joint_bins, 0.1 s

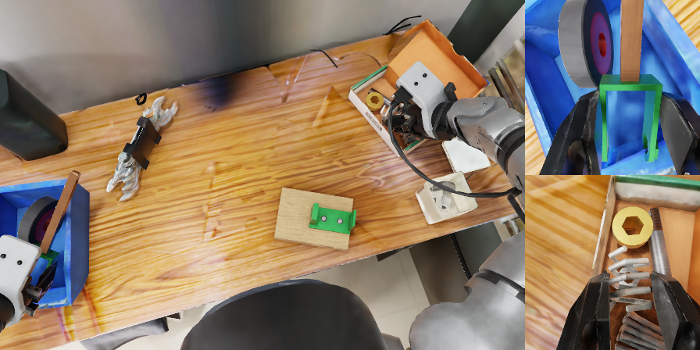R joints -77 -76 114 27 95 1 29, 339 -288 36, 53 30 -79, 48 -88 -1, 29. L joints -91 117 -118 -13 -59 4 -18, 248 307 69, 61 -20 -77, -58 -77 -25, 38. Camera 87 15 698, 30 -8 -95, -27 -96 0

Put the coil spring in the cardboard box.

128 128 128 128 128 128 128 130 128 128 127 127 128 128 129 163
